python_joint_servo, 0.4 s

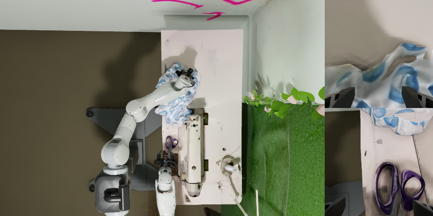R joints 0 -67 -19 -115 88 37 -11, 278 139 124, 4 57 -82, 100 -8 -1, 59. L joints 57 -38 -78 -48 -90 50 47, 431 661 41, 24 36 -90, 82 -58 -1, 43. Camera 262 484 1988, 0 -3 -100, 100 -2 0
right.servo_j([-0.004, -1.163, -0.337, -2.012, 1.541, 0.647, -0.187])
right.gripper.move(0.059)
left.servo_j([0.993, -0.658, -1.367, -0.834, -1.572, 0.869, 0.826])
left.gripper.move(0.043)

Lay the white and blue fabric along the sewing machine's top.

right.gripper.move(0.060)
left.servo_j([1.108, -0.526, -1.389, -1.099, -1.842, 0.929, 1.037])
left.gripper.move(0.060)
